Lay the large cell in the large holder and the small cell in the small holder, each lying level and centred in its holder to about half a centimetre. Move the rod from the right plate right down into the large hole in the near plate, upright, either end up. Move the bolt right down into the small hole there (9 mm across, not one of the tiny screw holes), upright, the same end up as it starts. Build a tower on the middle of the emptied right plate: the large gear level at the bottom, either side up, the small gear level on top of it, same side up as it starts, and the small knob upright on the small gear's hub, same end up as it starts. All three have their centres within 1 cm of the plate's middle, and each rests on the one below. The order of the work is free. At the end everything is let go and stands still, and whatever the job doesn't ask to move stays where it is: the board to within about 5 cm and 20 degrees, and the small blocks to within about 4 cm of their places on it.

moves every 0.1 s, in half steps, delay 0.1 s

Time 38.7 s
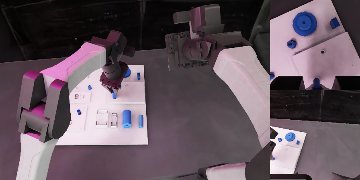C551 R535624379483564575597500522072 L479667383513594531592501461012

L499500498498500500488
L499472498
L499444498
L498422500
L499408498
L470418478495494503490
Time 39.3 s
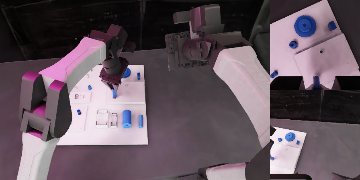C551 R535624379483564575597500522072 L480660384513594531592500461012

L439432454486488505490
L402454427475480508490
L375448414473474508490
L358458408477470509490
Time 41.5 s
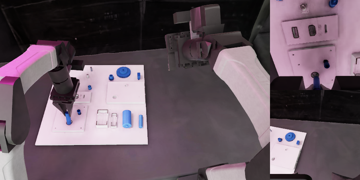C551 R535624379483564575597500522072 L440664357501600502600500490012

L497496497
L499502496
L499502494
L499502494
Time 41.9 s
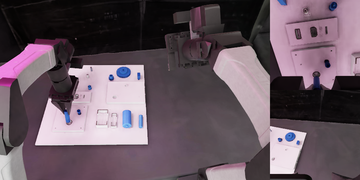C551 R535624379483564575597500522072 L440663357500600504599501489012

L501502494
L501502494
L501502494
L501502496
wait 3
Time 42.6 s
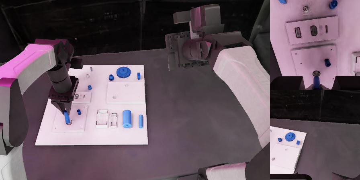C551 R535624379483564575597500522072 L440662356500600503599501489012

hold
L501508502
L501514502
L501514502
L501516504
L502516509
L502516511
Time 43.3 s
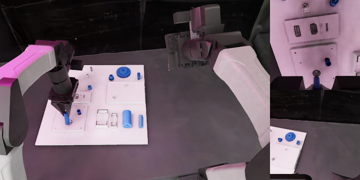C551 R535624379483564575597500522072 L439663356500600502599501489012

L502516511
L502516511
L502514509
L501514506
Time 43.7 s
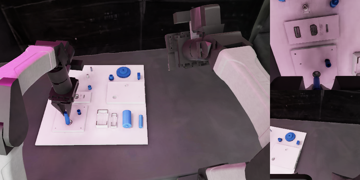C551 R535624379483564575597500522072 L439664356500600503599501489012

L501514506
L501514506
L501512506
L501508504
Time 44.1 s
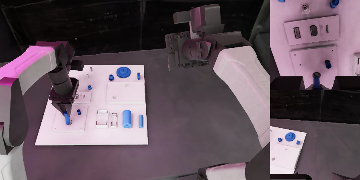C551 R535624379483564575597500522072 L440665356500600503599501489012

L501504502
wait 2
L501502502
L501504504
L502506511
L501506515
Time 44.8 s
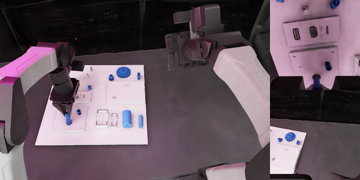C551 R535624379483564575597500522072 L440666357500600503599501489012

L502504517
L502504519
L501504515506500499490
L501502513513500499490
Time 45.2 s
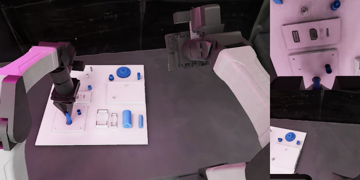C551 R535624379483564575597500522072 L440667358500600502599501489012

L500504508525500498490
L501504506534500496490
L500506502538500495490
L500506500536500496490
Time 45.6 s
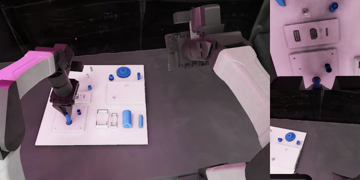C551 R535624379483564575597500522072 L440667357501599513599501489012

L501506502528500496490
L502504500523500497490
L500504498521500497490
L499504494523500497490
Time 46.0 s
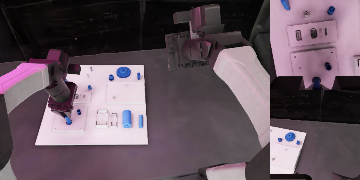C551 R535624379483564575597500522072 L440667356502596526599501490012

L499504496515500497490
L500504498509502498490
L500504498
L500504498
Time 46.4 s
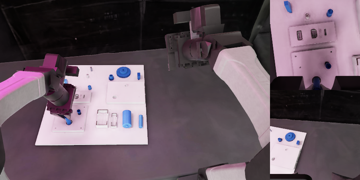C551 R535624379483564575597500522072 L439667355503594534599501490012

L500504498
L500504498
L500504498
L500504498
L500504498
L500504498502500500519
L500504498502500500519
L500504498502500500518
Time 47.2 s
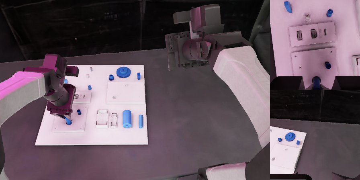C551 R535624379483564575597500522072 L440668355503594534599501490022

hold
L499496504
L500494502
L500466502
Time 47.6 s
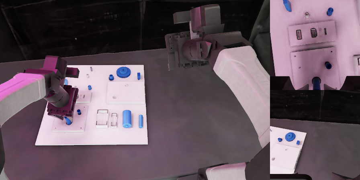C551 R535624379483564575597500522072 L440668355503594534599501490031

L500438500
L500426500
L499420504
L534430496496498499500
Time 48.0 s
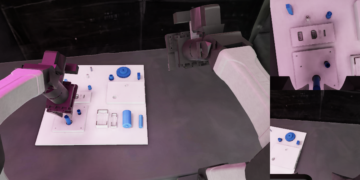C551 R535624379483564575597500522072 L440662356503594535599501490031

L570440490490494500500
L616458487482490500517
L644482483473486500517
L654512476467480502508
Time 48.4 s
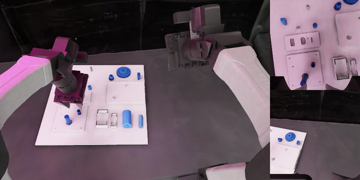C551 R535624379483564575597500522072 L452654358504594534599500489045

L655526472464476504500
L640528474468474505500
L625526479472474504500
L589524482478476505500
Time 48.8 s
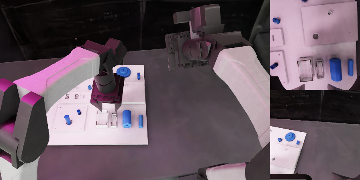C551 R535624379483564575597500522072 L482659356502598519600499494047

L561524484480478505500
L535518484485484504500
L522514487489488503500
L511508488493492502500
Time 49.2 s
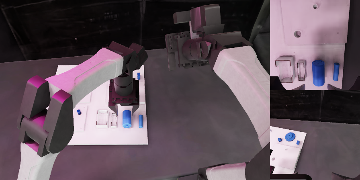C551 R535624379483564575597500522072 L490663356500599513600500501047

L510502492496496501500
L509500496
L507500496
L507500496
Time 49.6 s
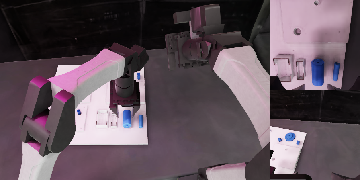C551 R535624379483564575597500522072 L491663355499599511600501503047

L507500496
L505500495
L503500497
hold
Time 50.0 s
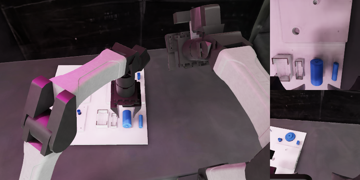C551 R535624379483564575597500522072 L491663355498599511600501503047

hold
hold
L500512510
L500522518
L498522518
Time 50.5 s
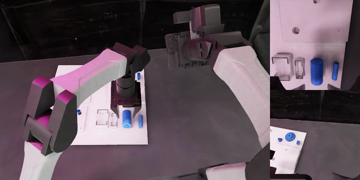C551 R535624379483564575597500522072 L491664355498599510600502503047

L498524518
L500520516
L500520516
L497520514
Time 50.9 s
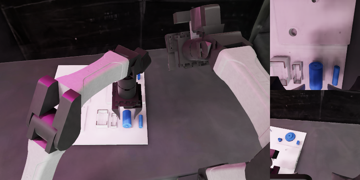C551 R535624379483564575597500522072 L492667356498600509600502503047

L493524511
L492528508
L490532506
L490530506
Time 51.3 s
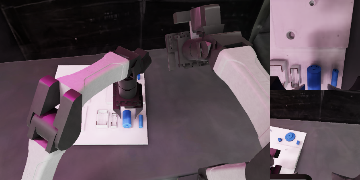C551 R535624379483564575597500522072 L493669357499599511600501503047

L491524504
L491518504
L489514503
L489514502
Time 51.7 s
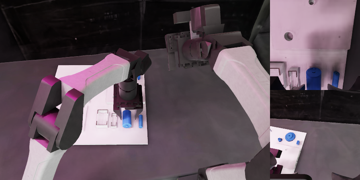C551 R535624379483564575597500522072 L493670357498599511600501503047

L489514502
L489512502
L489508502
L493504502
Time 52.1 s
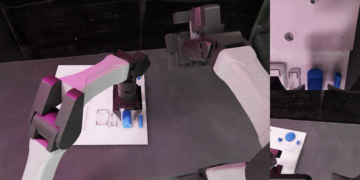C551 R535624379483564575597500522072 L492672357498599510600502504047

hold
hold
hold
hold
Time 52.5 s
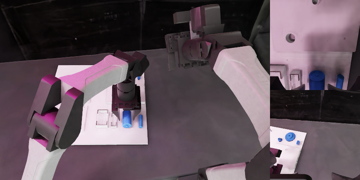C551 R535624379483564575597500522072 L491672358498599510600502503047

hold
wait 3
L502498499500500500460
L500498498500500500460
L500498500500500500467
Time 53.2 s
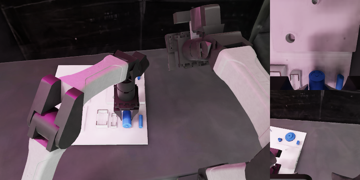C551 R535624379483564575597500522072 L491672358498599510600502503029

L500498500500500500472
L500498500500500500472
L500498500500500500472
L500466500
L500432500
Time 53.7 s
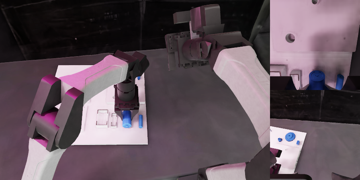C551 R535624379483564575597500522072 L491672357498599510600502503029

L479418501496500499490
L456422504494502499490
L427438495485502501490
L409440492483502502490
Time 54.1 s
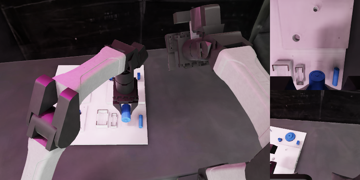C551 R535624379483564575597500522072 L489664358499600508600501503029

L412456497486504499490
L420476497490506498490
L440494494493508496490
L453506491493508496490
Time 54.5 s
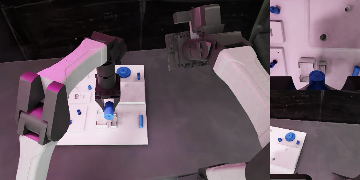C551 R535624379483564575597500522072 L474662359497600498600503504028

L472506497497506495490
L485504504503506495490
L496500507507504496490
L498496510507502496490
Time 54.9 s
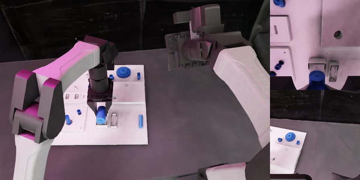C551 R535624379483564575597500522072 L469666357497600492600503501028

L502488511509502496490
L501484513509500496490
L500484510507500496490
L500482508507500498490
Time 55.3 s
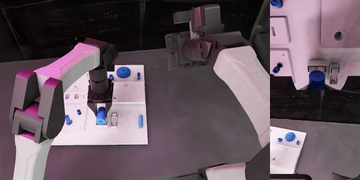C551 R535624379483564575597500522072 L469667357498600493600502501028

L499482506507500498490
L499482506507500498490
L499484506507500498490
L499486506
L500494502
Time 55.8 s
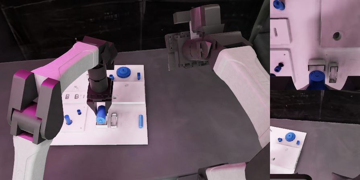C551 R535624379483564575597500522072 L469665358499600496600501501028

hold
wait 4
L500508500
L500514500
L500514500
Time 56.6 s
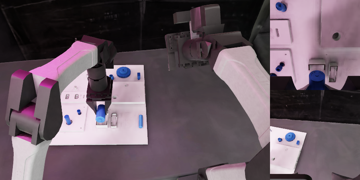C551 R535624379483564575597500522072 L469664358499600496600501501028

L501516504
L501514506
L502514511
L500514510
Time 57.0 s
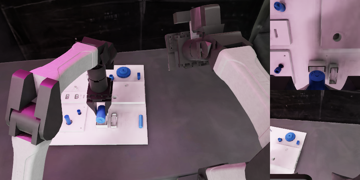C551 R535624379483564575597500522072 L469666358499600497600501501028

L498514508
L498514508
L501514506
L501514506
L501514506
L501514506
L501512504
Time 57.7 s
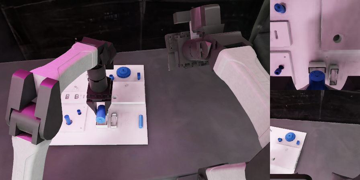C551 R535624379483564575597500522072 L469666359499600497600501501028

L501506504
hold
hold
hold
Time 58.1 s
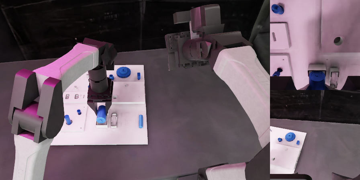C551 R535624379483564575597500522072 L469667360499600497600501501028

hold
L499504498
L498508500
L498512500
L498514500
L499516498
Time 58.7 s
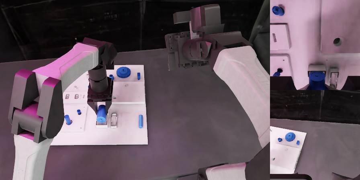C551 R535624379483564575597500522072 L469668360499600497600501501028

L499518498
L499518498
L499518498
L499518498
L498516500
L498512500
L498506500
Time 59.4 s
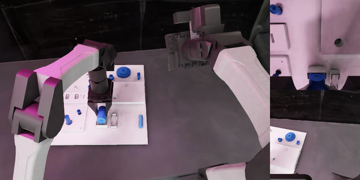C551 R535624379483564575597500522072 L469669360499600496600501501028

hold
hold
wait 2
L500498500500500500514
L500498500500500500512
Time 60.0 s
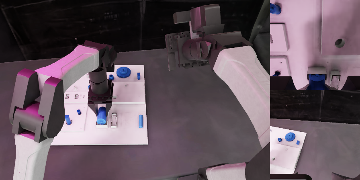C551 R535624379483564575597500522072 L469670359499600496600501501028

L500500500500500500511
hold
L499498496
L499498496
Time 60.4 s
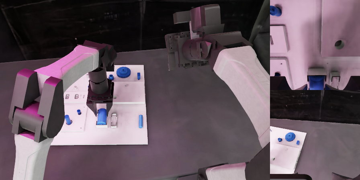C551 R535624379483564575597500522072 L469670360500600497600500501038

L499498496
L499498496
L499446496
L499394496
L474338498516498500500
L443310490531494501500
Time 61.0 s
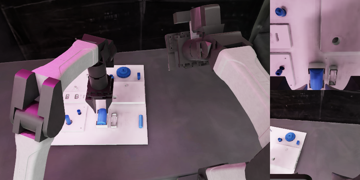C551 R535624379483564575597500522072 L469662361500600498600500501038

L400302470540490506536
L375288472553488509536
L359314478566488510523
L349352478567488514500
